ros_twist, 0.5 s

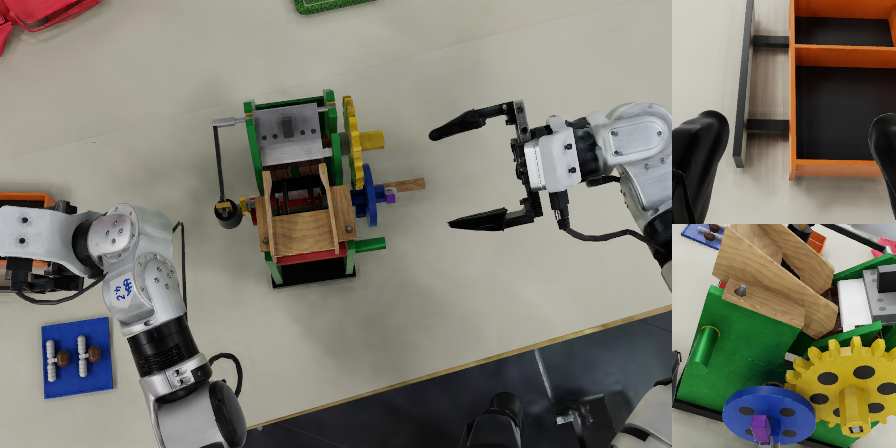R 320 -129 201, 10 97 -22, 93 -1 38, 81. L 396 311 91, 26 81 -53, 95 -30 1, 51. Camera 149 32 835, 24 -7 -97, -27 -96 0

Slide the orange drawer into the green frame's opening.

right_twist: {linear: {x: -0.001, y: -0.036, z: 0.005}, angular: {x: 0.48, y: 0.31, z: -0.44}}
right_gripper: {position: 0.082}
left_twist: {linear: {x: 0.001, y: 0.000, z: 0.003}, angular: {x: 0.01, y: -0.01, z: -0.01}}
left_gripper: {position: 0.050}
